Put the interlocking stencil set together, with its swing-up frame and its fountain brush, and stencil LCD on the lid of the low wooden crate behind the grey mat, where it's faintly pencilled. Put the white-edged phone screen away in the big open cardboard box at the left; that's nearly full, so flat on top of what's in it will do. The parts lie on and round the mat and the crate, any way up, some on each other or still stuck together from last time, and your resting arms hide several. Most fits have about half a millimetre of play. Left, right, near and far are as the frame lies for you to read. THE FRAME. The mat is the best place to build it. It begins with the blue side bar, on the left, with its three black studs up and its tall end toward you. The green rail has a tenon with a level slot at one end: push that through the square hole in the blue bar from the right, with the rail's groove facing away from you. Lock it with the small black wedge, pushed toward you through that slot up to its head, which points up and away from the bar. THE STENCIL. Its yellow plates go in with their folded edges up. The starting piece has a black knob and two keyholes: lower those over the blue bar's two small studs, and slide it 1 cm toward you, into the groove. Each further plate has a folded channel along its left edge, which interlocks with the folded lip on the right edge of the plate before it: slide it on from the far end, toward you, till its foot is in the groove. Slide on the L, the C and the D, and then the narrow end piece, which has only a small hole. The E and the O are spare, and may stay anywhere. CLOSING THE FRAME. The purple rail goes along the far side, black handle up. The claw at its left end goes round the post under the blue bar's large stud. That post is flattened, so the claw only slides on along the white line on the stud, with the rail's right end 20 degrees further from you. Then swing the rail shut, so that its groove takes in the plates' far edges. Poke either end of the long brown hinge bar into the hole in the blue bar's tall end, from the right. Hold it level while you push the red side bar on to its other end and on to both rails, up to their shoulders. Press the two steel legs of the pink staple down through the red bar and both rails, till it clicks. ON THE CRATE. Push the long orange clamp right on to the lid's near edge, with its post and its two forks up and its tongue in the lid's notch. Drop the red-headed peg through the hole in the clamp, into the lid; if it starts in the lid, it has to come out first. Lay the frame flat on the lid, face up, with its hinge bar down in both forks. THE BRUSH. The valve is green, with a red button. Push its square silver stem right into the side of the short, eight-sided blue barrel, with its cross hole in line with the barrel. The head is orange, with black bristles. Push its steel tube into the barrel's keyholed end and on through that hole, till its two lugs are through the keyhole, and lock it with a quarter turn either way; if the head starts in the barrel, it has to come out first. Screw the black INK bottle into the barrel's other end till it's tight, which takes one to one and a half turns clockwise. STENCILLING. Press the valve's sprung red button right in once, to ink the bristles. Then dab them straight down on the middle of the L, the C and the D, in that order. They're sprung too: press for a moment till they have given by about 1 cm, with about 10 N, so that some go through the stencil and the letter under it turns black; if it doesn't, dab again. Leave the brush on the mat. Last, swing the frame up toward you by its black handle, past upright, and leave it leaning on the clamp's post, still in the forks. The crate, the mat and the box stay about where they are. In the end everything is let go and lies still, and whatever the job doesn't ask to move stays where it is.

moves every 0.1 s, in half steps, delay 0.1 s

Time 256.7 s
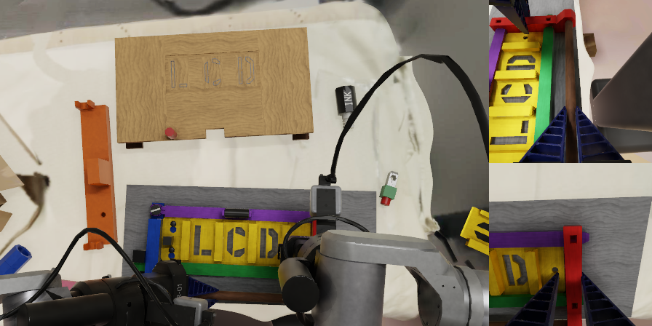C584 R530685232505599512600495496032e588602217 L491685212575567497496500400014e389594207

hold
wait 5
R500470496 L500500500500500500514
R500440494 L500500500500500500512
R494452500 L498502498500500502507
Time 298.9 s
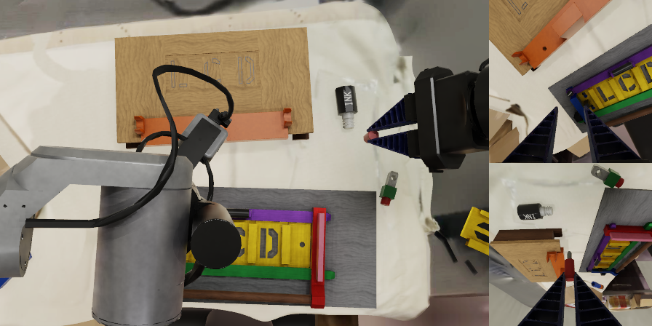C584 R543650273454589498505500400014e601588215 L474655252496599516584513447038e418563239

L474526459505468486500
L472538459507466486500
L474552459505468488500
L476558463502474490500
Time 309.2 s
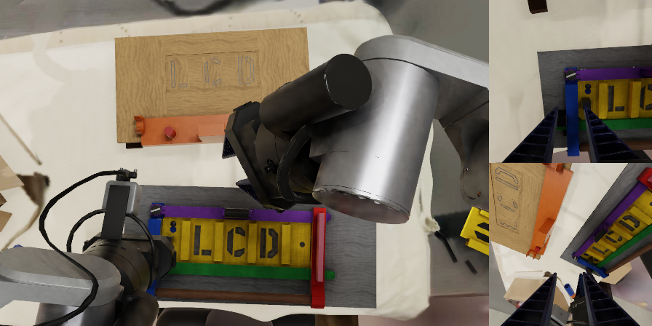C584 R497644260470595503548518414038e582573235 L463678237506597526600496494038e401581227

R542482460511472488500
R548484454513468487500
R546490454513466487500
R544500456511466486500
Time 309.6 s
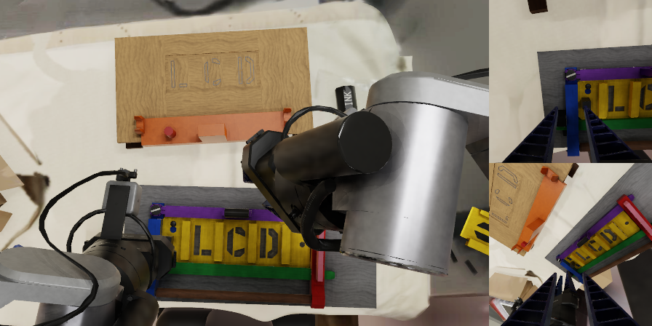C584 R505641253477597505565519426038e586570233 L463678237506597526600496494038e401581227

R544506456511468486500
R542512454509468486500
R542516454509466486500
R540530456507466484500
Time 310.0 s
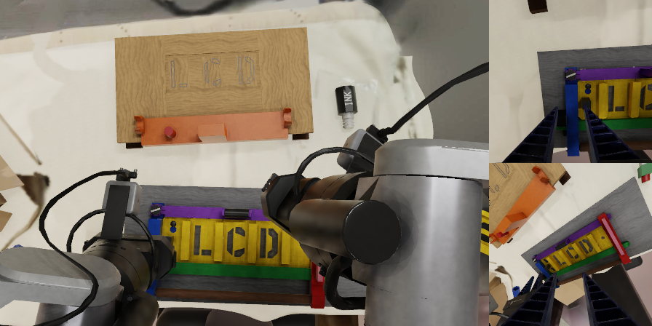C584 R514643244485599508582516445038e590567231 L463678237506597526600496494038e401581227

R540540454507466484500
R534550456505470486500
R532554457503472486500
R524544465500478490500
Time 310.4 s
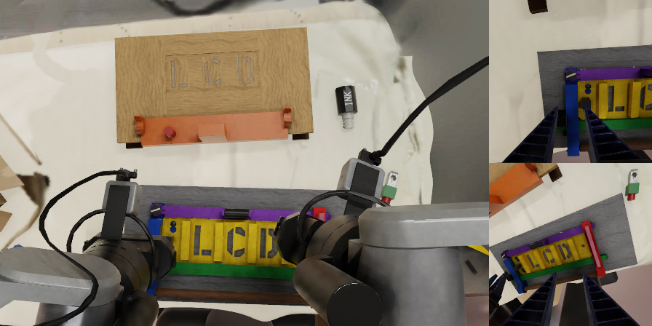C584 R522652237494599511594509466038e591569230 L463678237506597526600496494038e401581227

R522546469500480492500
R521556471500478490500
R522558465498480490500
R513536477500488494500
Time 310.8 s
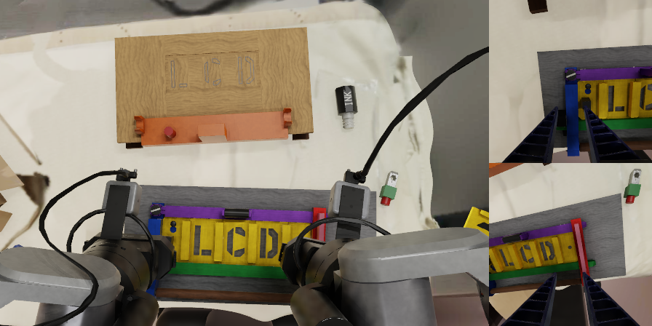C584 R527663231500599512598502482038e589575230 L463678237506597526600496494038e401581227

R511528482500490494500
R511530484500490494500
R511532482498490496500
R509526486498492496500
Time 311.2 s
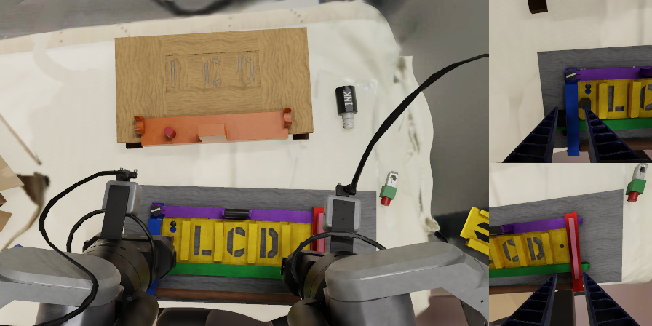C584 R529668228503599513599499489038e588578230 L463678237506597526600496494038e401581227

R506522490498494498500
R504516492500496498500
R504514492500496498500
R504514492
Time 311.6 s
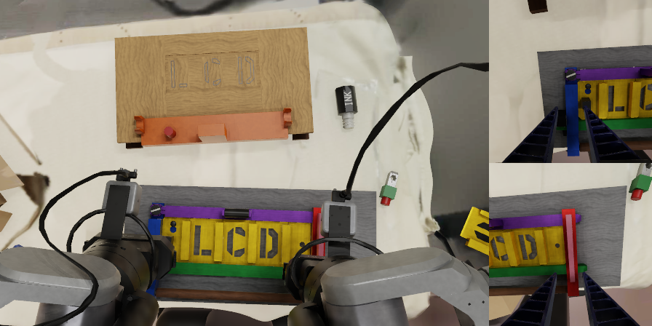C584 R530673226504599513600497493038e588581230 L463678237506597526600496494038e401581227

R504514492498496498500
R504514492
R502510496
R500504498
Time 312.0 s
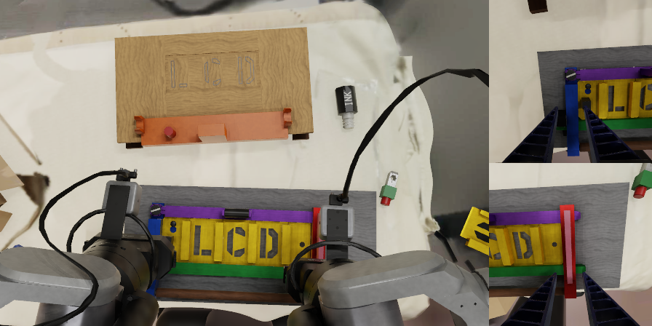C584 R531675225505599513600496495038e587582230 L463678237506597526600496494038e401581227

hold
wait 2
R502518498500498500500 L502516504
R506530500500496500500 L504530506
R508526496 L504526502
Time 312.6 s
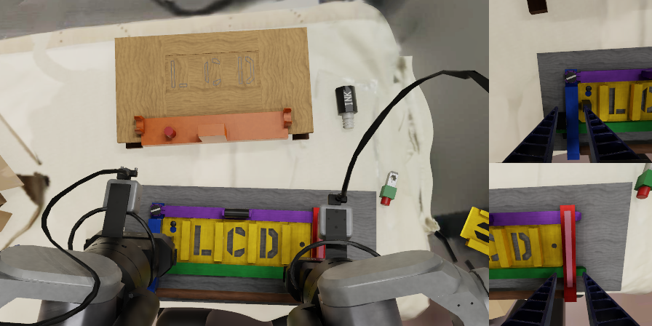C584 R531677226505599513600496496038e587583229 L463680238506596526600496495038e401582227

R504522500 L502520502
R502520500 L502518504
R502518500 L502518504
R502516500 L502516504
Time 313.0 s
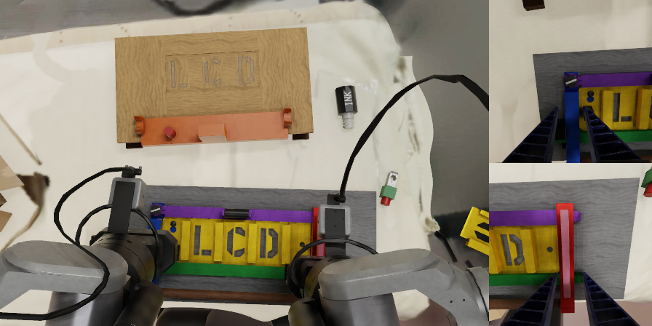C584 R532682226505599513600496496038e588585228 L463685239506596526600496495038e402585227

R502516502 L502514502
R500510500 L502510500
R500510500 L502510500
R500512500 L502510502
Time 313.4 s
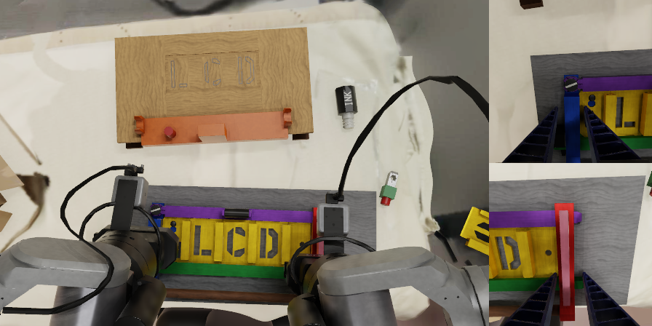C584 R532684226505599513600496496038e587587228 L464687239506596526600496495038e403586227

R502508500500500500462 L502508500500500500463
R500502498500500500462 L502502500500500500463
R502500498500500498477 L502500498500500500477
R504500498500500498480 L500500498500500500480
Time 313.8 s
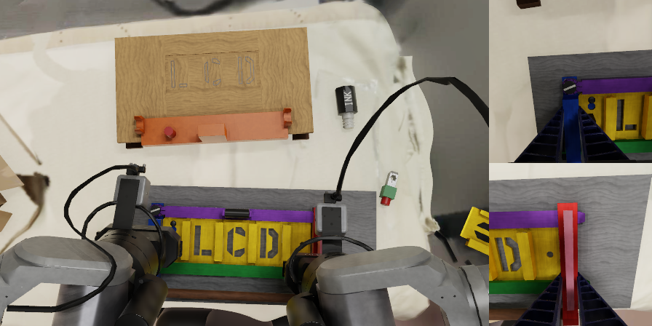C584 R532685226504599513600496497021e587587228 L464688240506596526600495495021e403587226

R504500500500500500480 L498500498500500500480
R504500500500500500480 L500502498500500500480
R504502500
R504502498
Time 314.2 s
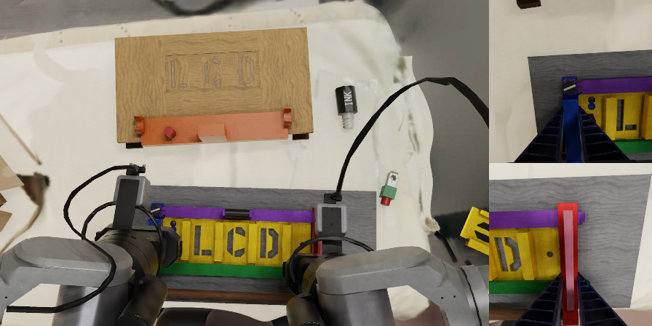C584 R532685226504599513600496497021e587587228 L464688240506596526600495495021e403587226

hold
hold
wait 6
R502476504 L498476502
R502452508 L498452506
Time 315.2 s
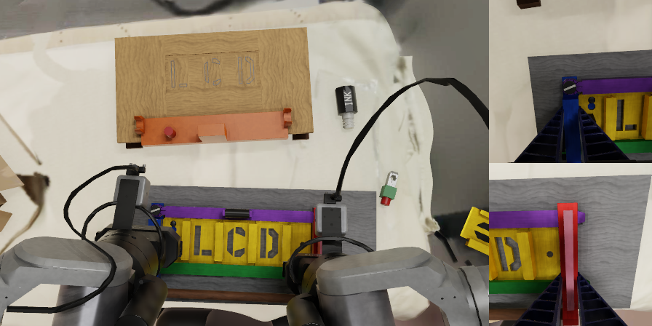C584 R532685226504599513600496497021e587586228 L464688239506597525600495495021e403586227

R499426524 L495426526
R496416532 L494414536
R496414540 L492410542504498500490
R496414542 L490412542
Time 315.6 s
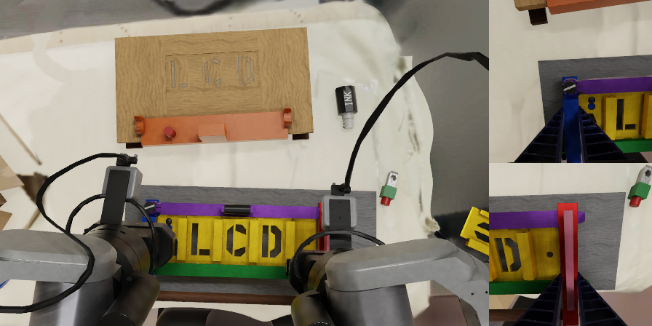C584 R531670229505599512600496497021e588578230 L464674242506597524600495495021e400577227

R493424560504498500490 L489424558
R490436576 L487434571504496502490
R490460584504498498490 L486458579504496502490
R490480582 L486476579
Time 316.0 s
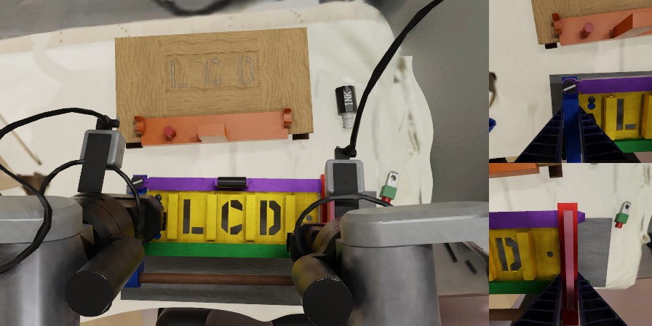C584 R530657240504599513600496499021e588568232 L462660252506597524600495496021e398567228

R491490566 L487488565502496500490
R491492568502500500490 L485490567504494500490
R490496574500498502490 L485494569
R491496572 L487494567
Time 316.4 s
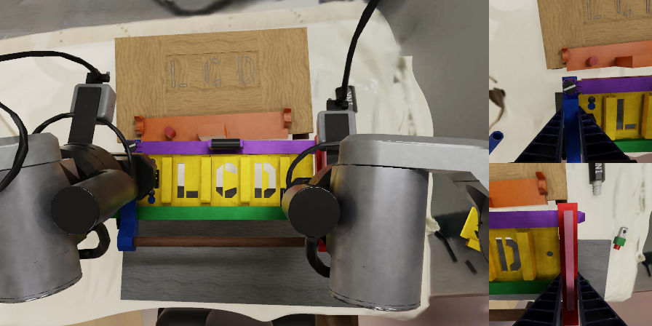C584 R528655254505599512600495501021e584567235 L460659264505597525600495498021e399565229

R493496570502500500490 L487494567502496502490
R490496574 L487494571
R491496572 L487492569
R491496572502500500490 L485492567504496500490
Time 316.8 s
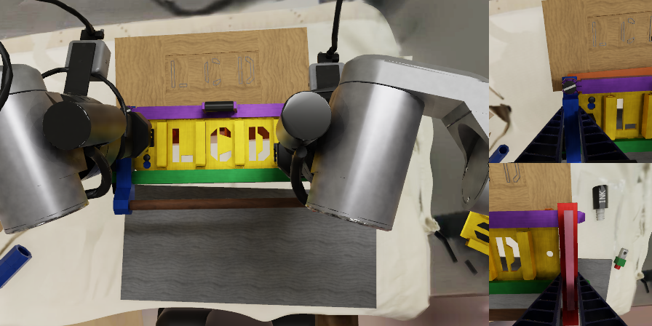C584 R525655269504599512600495502021e578568237 L457659278505597525600496499021e403566231

R490496576 L485494571
R493494572 L487492569502496500490
R493494572502500500490 L487490569
R490494576 L485490571504496500490
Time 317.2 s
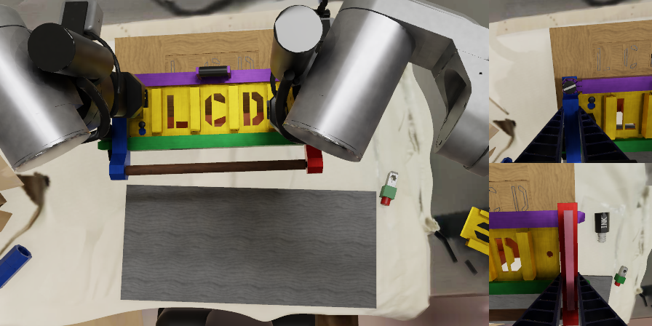C584 R523656282504599512600495504021e569569240 L455659290504597524600495501021e408568234

R491492570504500500490 L485490567504496500490
R493496570 L489494568
R492502574502500500490 L487498571502496500490
R493500568 L487496565504494500490
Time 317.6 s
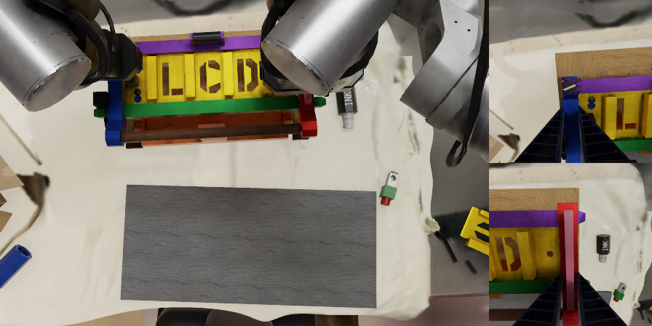C584 R521656295504599512600495506021e558571242 L453660303504597524600495502021e414571237

R498516542 L492512540
R503528520 L497524518
R504532508 L500530506
R502524506 L498522508
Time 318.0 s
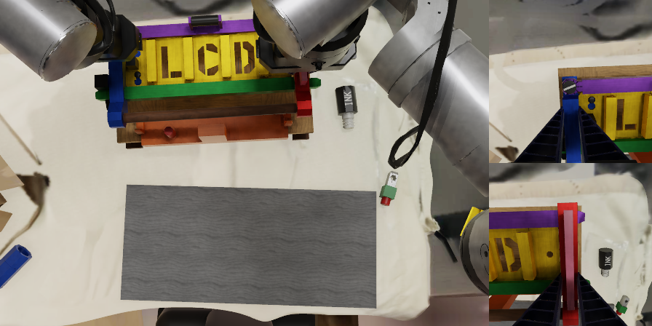C584 R521661300504599512600495505021e550574242 L452664307504597525600495504021e419574238

R502518506 L498516506
R502516504 L498512504
R502512504 L498510504
R504512504 L498510506
